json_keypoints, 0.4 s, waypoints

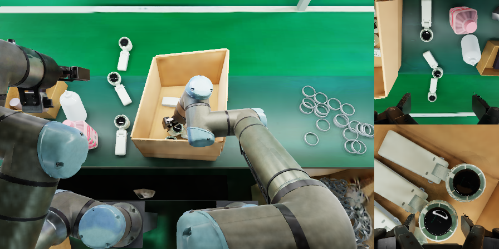R 366 15 67, 0 27 -96, -32 91 25, 70. L 376 290 407, 48 2 -88, -1 100 2, 87. Camera 27 -27 920, 38 0 -93, 0 -100 0
{"right": {"points": [366.2, -16.8, 183.1, 380.4, -25.7, 56.0, 351.4, 56.2, 78.8]}, "left": {"points": [318.8, 286.8, 512.9, 375.3, 343.4, 408.6, 376.8, 236.2, 406.4]}}

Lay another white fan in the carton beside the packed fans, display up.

{"right": {"points": [367.1, -21.1, 199.5, 380.4, -29.6, 72.5, 352.0, 51.3, 95.1]}, "left": {"points": [318.8, 286.8, 512.9, 375.3, 343.4, 408.6, 376.8, 236.1, 406.4]}}
